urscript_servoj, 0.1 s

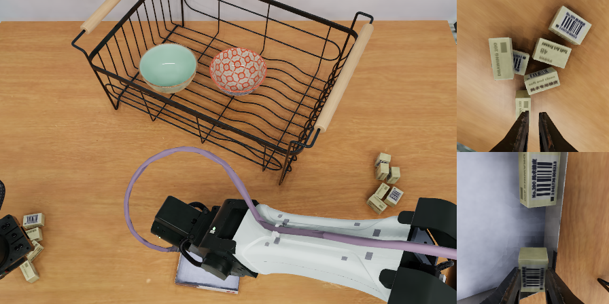R joints 63 108 67 -40 24 -21, 225 -16 30, 42 -7 -91, 90 -13 42, 19. L joints 9 58 33 -52 0 -29, 177 333 61, 20 3 -98, 61 -79 10, 10. Camera 0 -9 721, 49 0 -87, 0 -100 0
servoj([1.1052, 1.8848, 1.1616, -0.6994, 0.4227, -0.3594]) # right
rq_move(202) # right
servoj([0.1593, 1.0207, 0.5736, -0.9113, 0.0064, -0.5100]) # left
rq_move(227) # left

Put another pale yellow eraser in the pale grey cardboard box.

servoj([1.1052, 1.8838, 1.1615, -0.7092, 0.4199, -0.3605]) # right
rq_move(221) # right
servoj([0.1553, 1.0266, 0.5706, -0.8941, 0.0051, -0.5139]) # left
rq_move(145) # left
